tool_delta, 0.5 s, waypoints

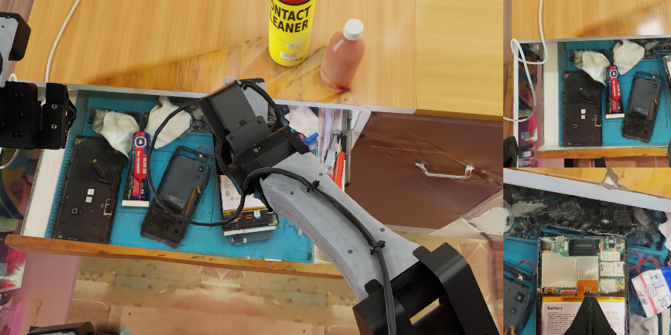R -9 731 293, -7 87 49, 99 2 12, 0. L -261 517 247, 6 89 46, 99 -1 -10, 98. Camera 823, 0 95 32, 100 0 0

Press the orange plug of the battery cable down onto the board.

R490499518498500500500
